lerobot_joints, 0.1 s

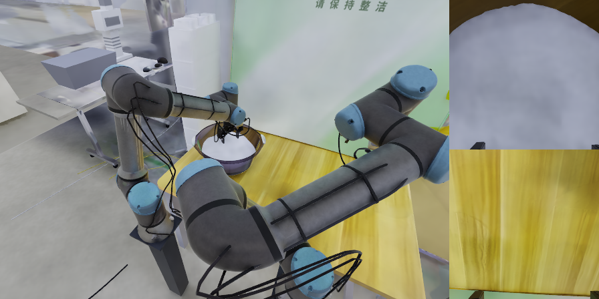R joints 46 -127 110 -94 -70 -42, 373 -357 436, 48 0 -88, -2 100 -1, 87. L joints 64 -79 105 -117 -90 -80, 541 195 154, 0 0 -100, -82 58 0, 87. Camera -330 -189 886, 69 33 -64, 43 -90 -1
{"right_j1.pos": 45.8, "right_j2.pos": -127.1, "right_j3.pos": 109.9, "right_j4.pos": -94.4, "right_j5.pos": -70.4, "right_j6.pos": -41.7, "right_grip.pos": 100, "left_j1.pos": 64.5, "left_j2.pos": -78.6, "left_j3.pos": 105.2, "left_j4.pos": -117.1, "left_j5.pos": -90.2, "left_j6.pos": -80.1, "left_grip.pos": 100}

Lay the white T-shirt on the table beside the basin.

{"right_j1.pos": 45.8, "right_j2.pos": -127.1, "right_j3.pos": 109.9, "right_j4.pos": -94.4, "right_j5.pos": -70.4, "right_j6.pos": -41.7, "right_grip.pos": 100, "left_j1.pos": 64.6, "left_j2.pos": -77.8, "left_j3.pos": 106.6, "left_j4.pos": -119.1, "left_j5.pos": -90.2, "left_j6.pos": -80.0, "left_grip.pos": 100}
